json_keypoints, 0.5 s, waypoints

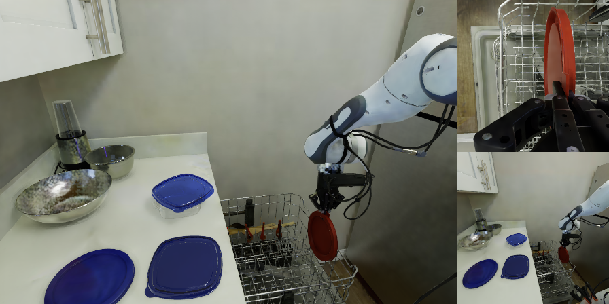R 500 -9 -68, -21 9 -97, 11 99 7, 4. Camera -89 530 517, 87 -26 -42, -28 -96 0
{"arm": {"points": [526.0, -20.2, 48.5, 498.9, -21.3, -69.1, 501.6, 2.9, -67.4]}}

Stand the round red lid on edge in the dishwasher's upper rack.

{"arm": {"points": [538.4, -18.1, 22.2, 511.9, -25.5, -95.0, 513.9, -5.4, -95.0]}}
